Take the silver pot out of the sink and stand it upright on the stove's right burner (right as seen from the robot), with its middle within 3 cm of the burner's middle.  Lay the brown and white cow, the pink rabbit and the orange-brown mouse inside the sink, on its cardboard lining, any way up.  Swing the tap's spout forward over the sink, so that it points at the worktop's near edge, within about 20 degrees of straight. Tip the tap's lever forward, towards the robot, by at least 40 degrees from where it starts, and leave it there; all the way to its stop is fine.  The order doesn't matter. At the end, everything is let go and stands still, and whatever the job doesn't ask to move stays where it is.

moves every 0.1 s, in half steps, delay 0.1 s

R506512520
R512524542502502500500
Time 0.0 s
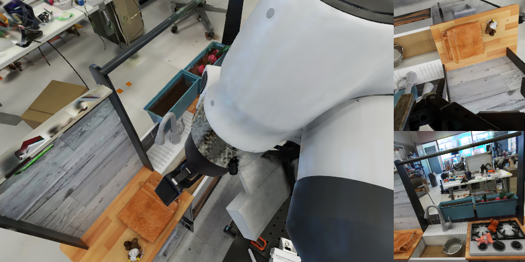C558 R492601285471596506430484430091e616498246

R519536566
R523546584504500499500
R524550590
R523552592506500499500
R522552590506500499500
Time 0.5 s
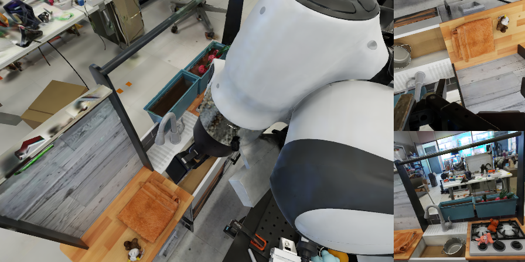C558 R496608296472596507428484432091e613498249

R522550590508500500500
R515536565506498501500
R517536566506498501494
R518538570506496499494
R522542579506498499495
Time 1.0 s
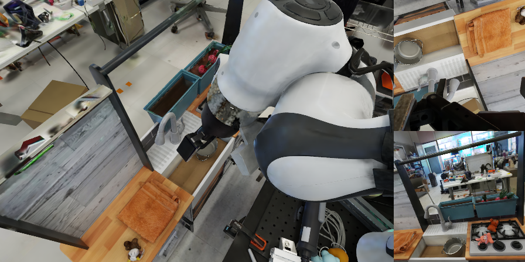C558 R499615309473596509427486434090e608498254

R517534566506498499500
R514536569506498499500
R513538573506498499500
R515540584506498499500
R510532570506498501500
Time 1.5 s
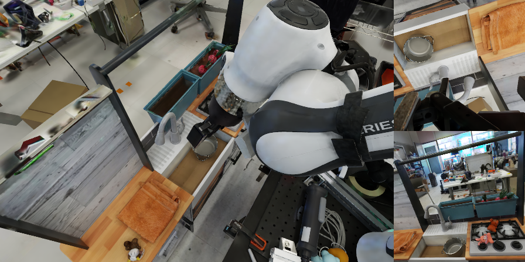C558 R504623322474596511426488434085e603499260

R509534574506498501500
R508536578506498501500
R510540587506498501500
R506532569
R507534574504498501495
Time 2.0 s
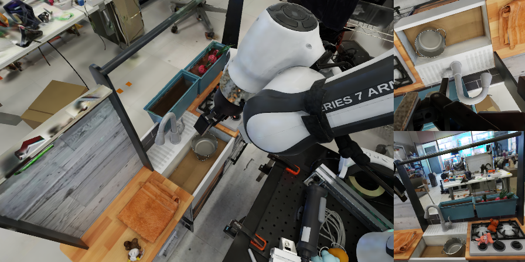C558 R508630334475596514425490435085e598501267

R506536576504498501495
R510540587506500501500
R505532571
R507536574
R508538578
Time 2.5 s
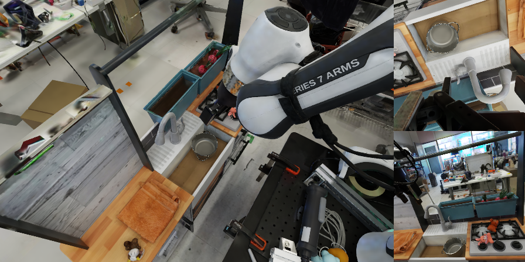C558 R511637346476596516424491435080e593505274

R510542587504500501500
R505532571
R505536573
R506538578506498501500
R510542589506500501500
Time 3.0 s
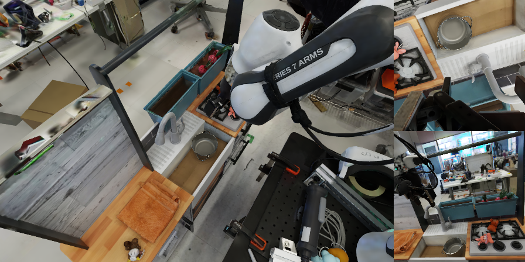C558 R514643358476596516423492436080e588509282

R507534572
R506536576506500501495
R506538580506498501495
R510542589506500501500
R505534571
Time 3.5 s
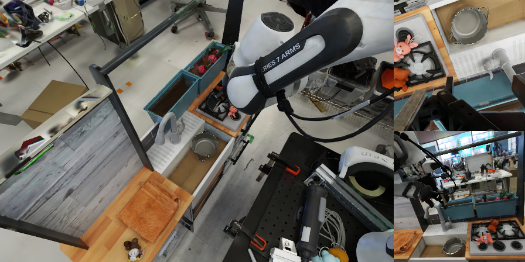C558 R518650370477596519422494437074e585514290

R506536576
R506538578506498501500
R508542588506500501500
R504534571506500501500
R506536576506500501500
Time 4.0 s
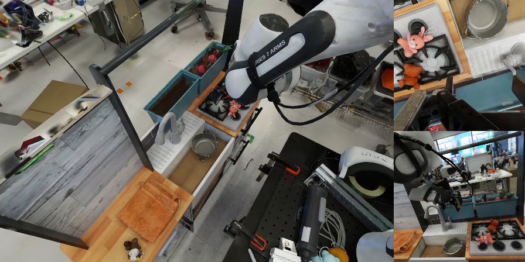C558 R522657383479596520421495438074e583521299

R507538580506498501500
R511542591506498501500
R509534574506498501500
R508538578506498501495
R507540580506498501495
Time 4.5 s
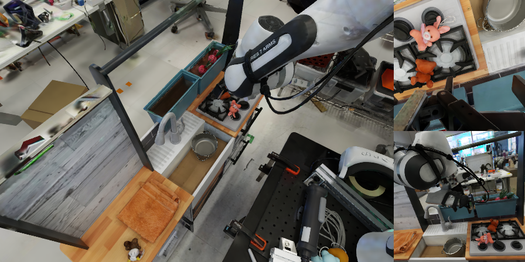C558 R525664394479595522421497439074e582528306

R510542589506498501500
R505534571
R508538576
R507540580504498501500
R510544589
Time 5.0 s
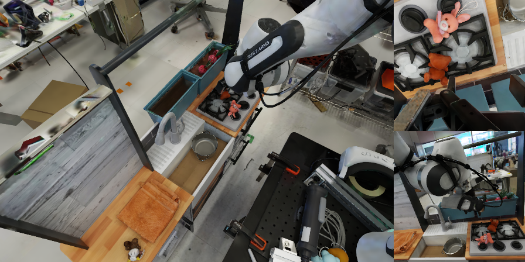C558 R528671407479595525420498441069e582538314

R508534570502498499500
R508536568
R507532563
R508530562502496499500
R509526558
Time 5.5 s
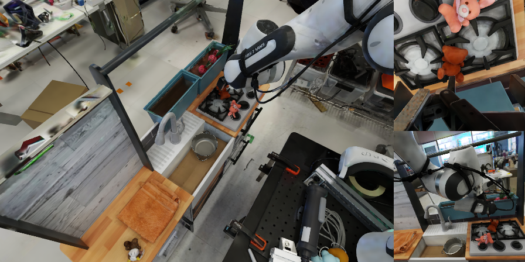C558 R531677418479594527419499442069e583547319

R508524551
R506516536
R503512532
R504510528
R504508526500496498500
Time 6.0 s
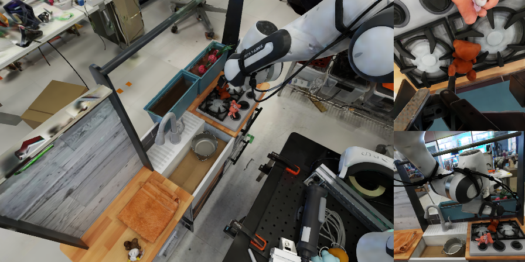C558 R532681425479594528418499442069e583554322

R504510526
R506510526
R506510526
R507508522
R505504515
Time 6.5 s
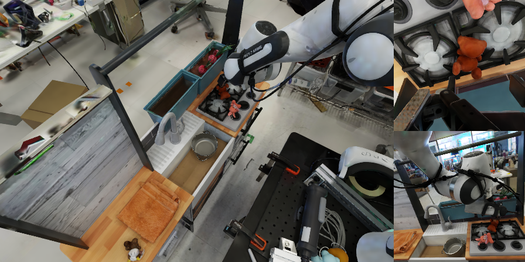C558 R532683428479594528418499442069e583557324

R503502511
R502500507
R502500507
R502500507
R503500505
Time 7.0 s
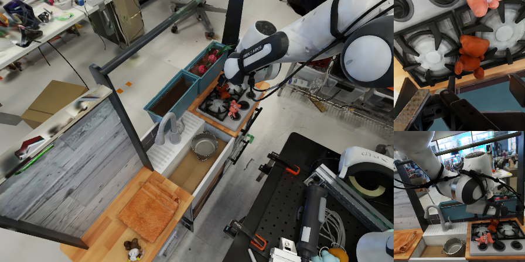C558 R533683429479594528419500442069e584558324

R503500505
hold
hold
hold
hold
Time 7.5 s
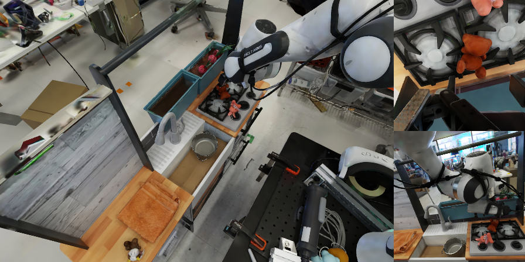C558 R533683430480594528420500441069e584560325

hold
R497520503500506500500
R495540511500510502500
R491564519497516503500
R488580526497520505500
R485584529499518504500
R480580530501512504500
R476568529501510502500
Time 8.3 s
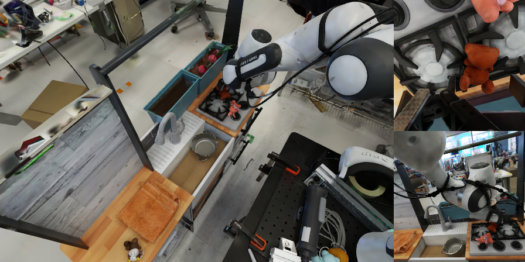C558 R533693431480594527417498444069e583568326

R477558527501508502500
R480534524501508502500
R483518519501506502500
R488504514501506502500
R492498508500506502500
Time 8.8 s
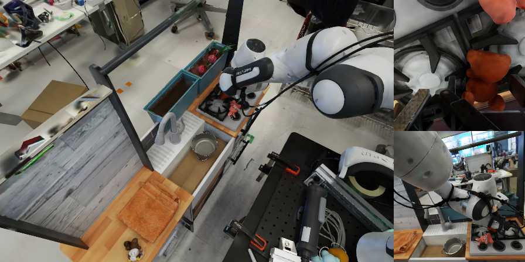C558 R531704435480594527416498445069e582582327

R493498504500506500460
R493498502500506500460
R496500501500506500460
R496502499500504500460
R499502498500504500460
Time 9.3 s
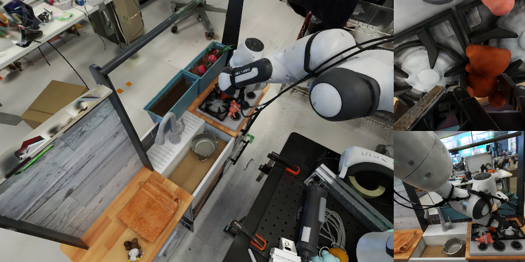C558 R530703436480594528415498447046e582583326

R500502498500502502464
R500500498500500502474
R500500500500500500474
R502500500500500500474
hold
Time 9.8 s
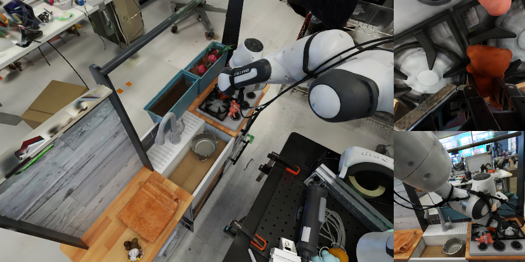C558 R530703436481594528415498448026e581584326

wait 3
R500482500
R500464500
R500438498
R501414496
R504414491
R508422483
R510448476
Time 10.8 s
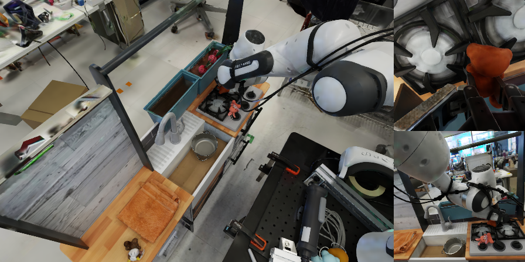C558 R528694439480593530414498448026e581578326

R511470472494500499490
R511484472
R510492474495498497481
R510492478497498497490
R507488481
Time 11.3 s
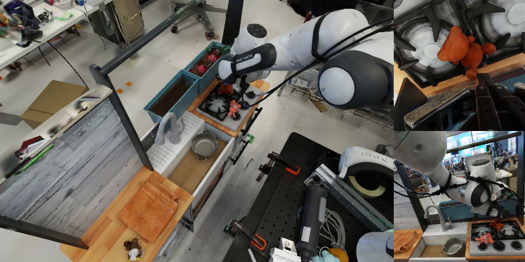C558 R529690438480593529414498448002e581573326

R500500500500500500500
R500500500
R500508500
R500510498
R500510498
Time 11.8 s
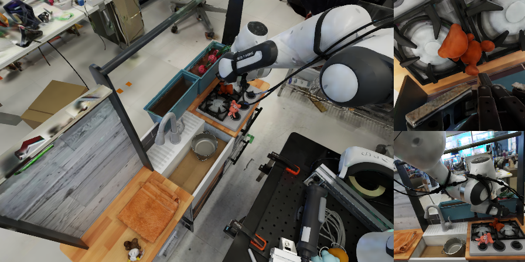C558 R529688438480593529414498448000e582571326

R503512497500492498514
R503512497503486497506
R508512494506472493513
R510512492508462492500
R512512493511454490519
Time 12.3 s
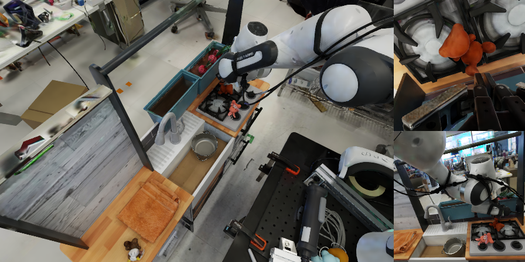C558 R529689438480594529418500443012e582571326

R514510493511452490511
R512508495513450491520
R510506494513448491511
R508506494514448493520
R508506494514448493511
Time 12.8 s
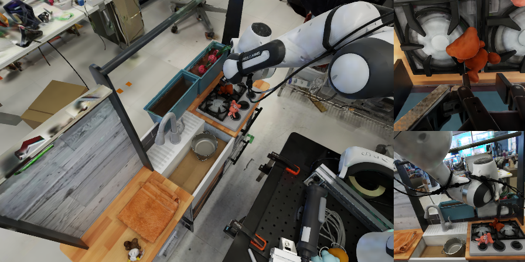C558 R531690436478594528438509422038e586570328

R510508494514448491521
R509508496514448491512
R507508498514450491521
R506508499514452493511
R506516501512460495513
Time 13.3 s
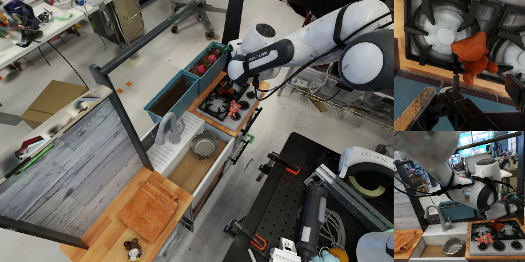C558 R533690435476593526466517407065e591570329

R505522503509470496500
R500538510506480499500
R492554515506488501500
R492550517506494501500
R490554526505496503500
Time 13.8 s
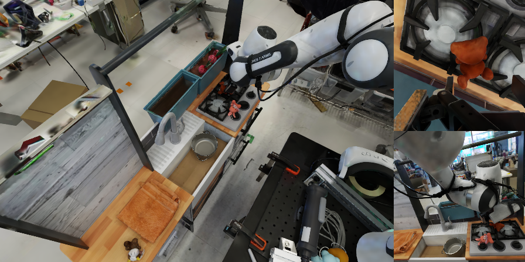C558 R533693433475594524481520404073e593571330

R488550532505498503500
R486548534505498503500
R488544532506498501500
R491540529
R492538527
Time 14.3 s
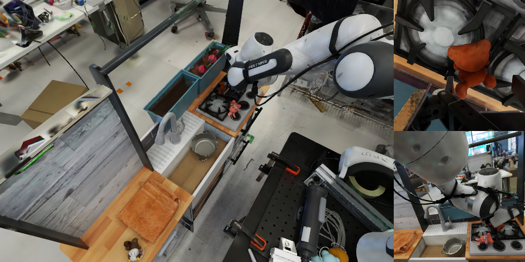C558 R532699435474593525482521404073e592578330

R494538525
R496538526
R496538526
R498532524
R499528520
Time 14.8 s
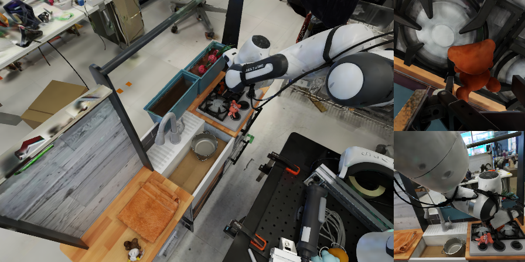C558 R530702436474593525482521404073e591583330

R502522519
R502520517
R505518515502498500460
R505518515502498500460
R503514515504498501460
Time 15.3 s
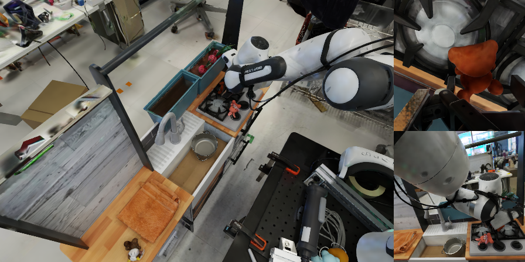C558 R530704436474593525482521404065e590586329

R502506519504500501460
R502496519504500501460
R505498514504502501460
R502498507502500500471
R501496502500500500473
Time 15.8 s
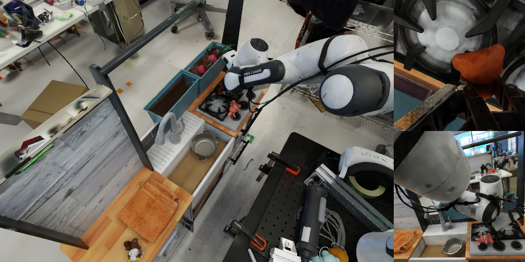C558 R530705438474593526483522404027e590590329

R502496500500500500473
R500498498500500500473
R500496498
R500496498
R500496498
R500496498
R500496498
R500496498
R500496498
R500496498
R499496498
R499496498
R500498498
R500498498
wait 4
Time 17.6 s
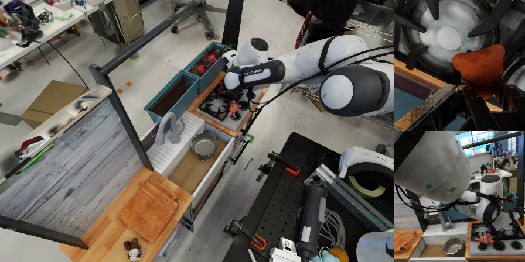C558 R530705439474593526483522404027e590590329

hold
hold
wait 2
R500476500
R500450500
R494420484496500501490
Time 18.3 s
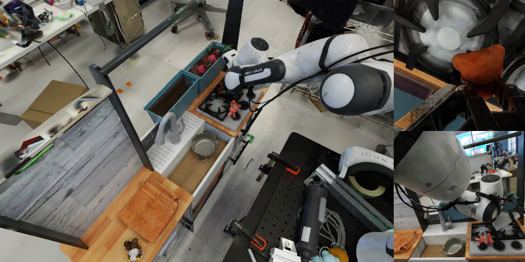C558 R530704439474593526483522404027e591588329

R487398468490498500490
R478426439486500499490
R472460413482500498490
R468496396480502497490
R477510414484502498490
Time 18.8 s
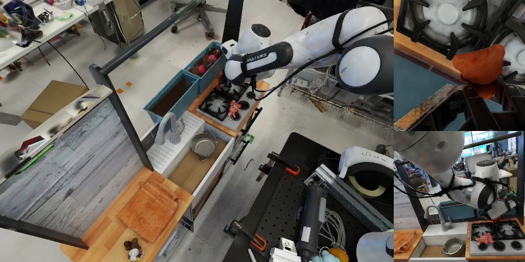C558 R527691435472593524485520403027e591575330

R476514418486504499490
R472512421490504500490
R464510417490506500490
R470504437492506500490
R466504436492506498490
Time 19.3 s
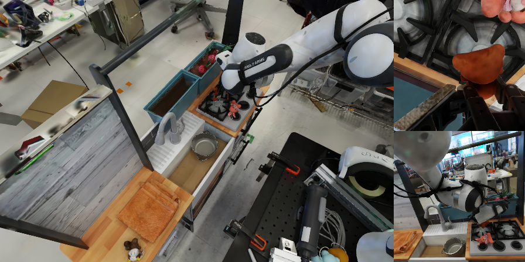C558 R521695417473595514488511401027e590567329

R466504434492506500490
R461506425492506500490
R468504443494506501490
R467504441494506501490
R466506436492506500490
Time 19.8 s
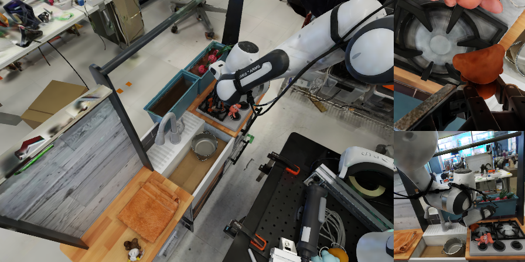C558 R515697404474596508490506401027e587563327

R460508427492506500490
R466504445494506501490
R463504442494508501490
R461506439492508500490
R457508430490508500490
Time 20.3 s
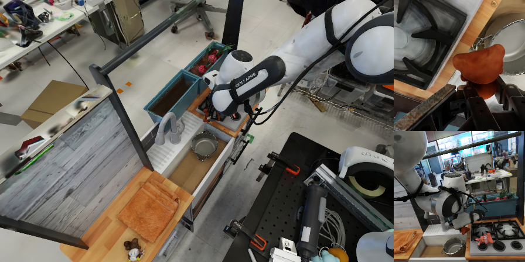C558 R510700390474597503491501400027e584560325

R465504448494508501490
R464504446494506501490
R461506441494506501490
R457508430492506500490
R463506448494508501490
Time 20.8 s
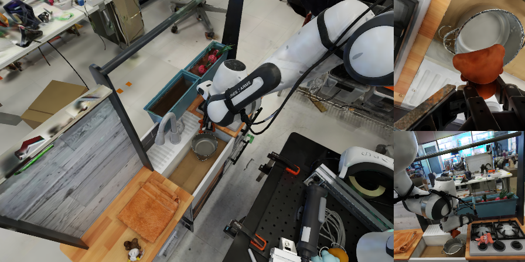C558 R505702379475597498493496400027e581559323

R460506445494508501490
R458508443492508500490
R454508433492508500490
R462506452494508501490
R459508447494508499490
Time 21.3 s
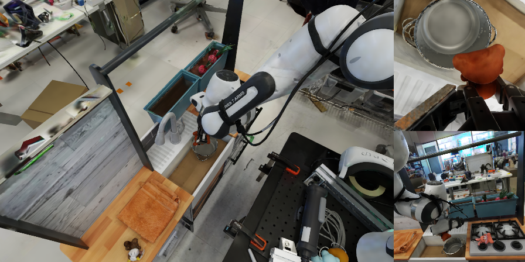C558 R498704363475597492494490401027e577559321

R458508443492508498490
R452510433492508500490
R458508451494508501490
R457510448492508500490
R456512444492508500490
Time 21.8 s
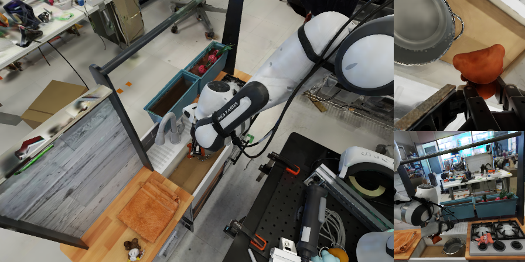C558 R493706350476596487495485401027e573558319

R452516435490508500490
R458516451492508500490
R458532451492506500490
R456548452490506500490
R454562450488508499490
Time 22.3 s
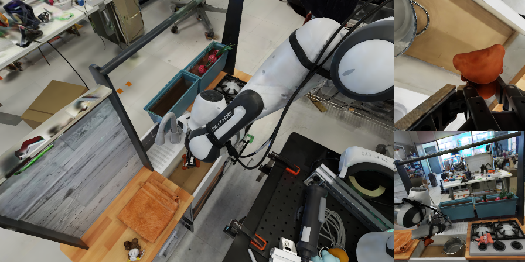C558 R488707338477596482496480402027e570559317

R458582467488508499490
R462594489488508499490
R466596506490508500490
R470576515492508500490
R471568520494506501490
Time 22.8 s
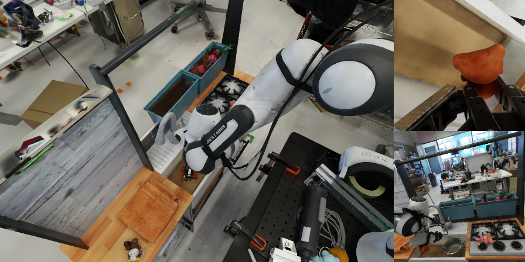C558 R486718330478595476495474403027e567568317

R471558518
R473554518
R474550514
R476546513
R478542513
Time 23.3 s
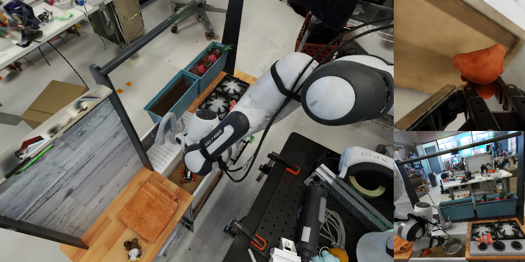C558 R485726331477594475494473404027e567576317

R478540513
R480540514
R480540514
R483538512
R483532512
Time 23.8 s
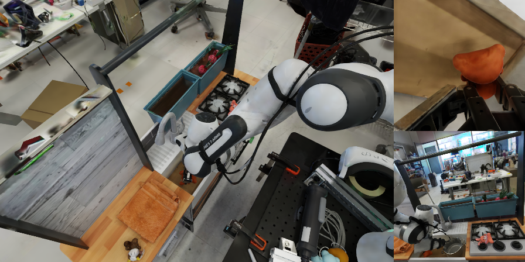C558 R484729331477594475494472404027e566580317

R483528512
R485522513499500498523
R485520513499500498523
R485520513500502498523
R485520513500502500515
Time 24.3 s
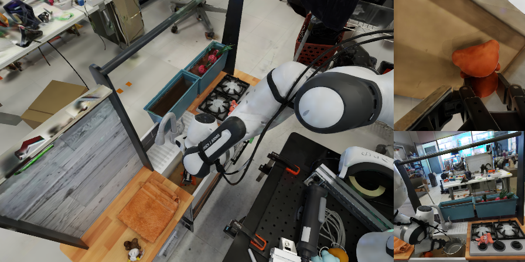C558 R484731331477594474494472404040e566582317

R486518517500502500505
R487512521
R485502527
R488494524
R492492515
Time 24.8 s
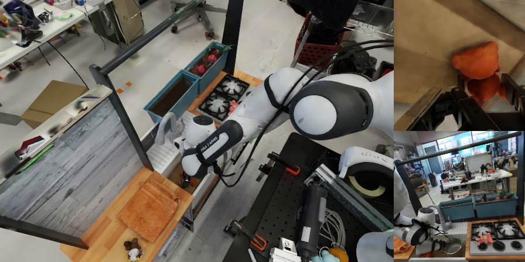C558 R483734331478594473494471404050e565586316

R499494506
R502496499
R505498497
R505498497
R505498497
R505496497
R503496497
R503496497
R503496497
R503496497
R503496497
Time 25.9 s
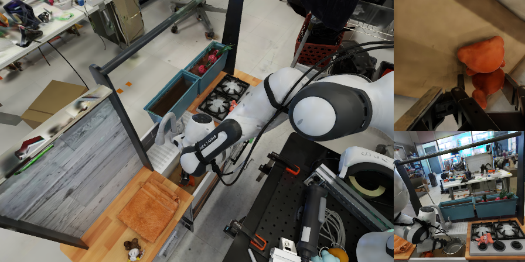C558 R482734333477594474494472404050e565586316

R502496499
R502496500
R502496500
R501496502
hold
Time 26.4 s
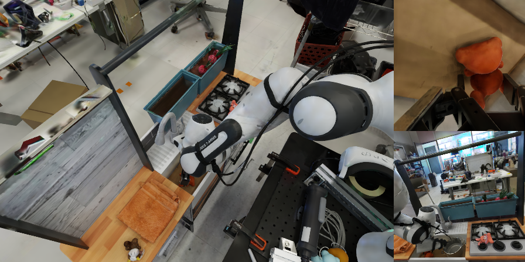C558 R482733332477594474494472404050e565585316

hold
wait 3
R498478500
R498456500
R504432509502508499500
R508416516505516497500
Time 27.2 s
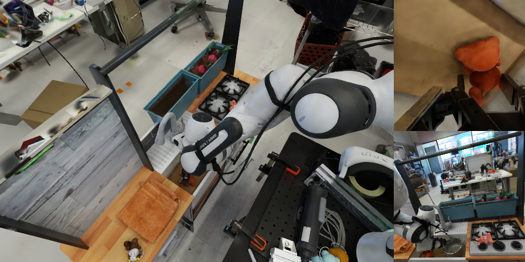C558 R482731333478594474494472404050e565582316

R518422529510528492500
R526434537513538489500
R531448542516544485500
R529456544518548484500
R525458543518548484495
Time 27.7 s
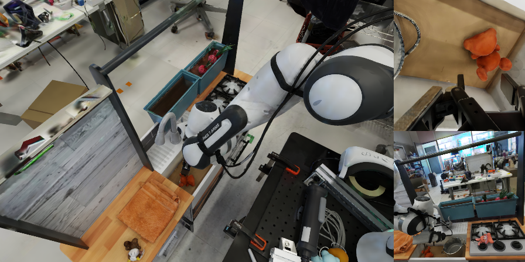C558 R486719340478596483476478405050e564569315

R521456542518548486495
R519456542518548486492
R518456543517548488500
R518458543519548488491
R516460543519548488495
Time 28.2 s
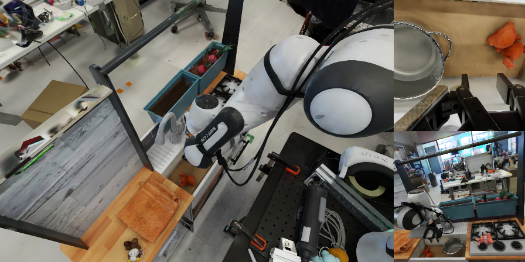C558 R492711351485599499448492415040e558560306

R515462539517546488490
R512464534517544490495
R507474522513536491500
R505482514510528492500
R500492500503518495500
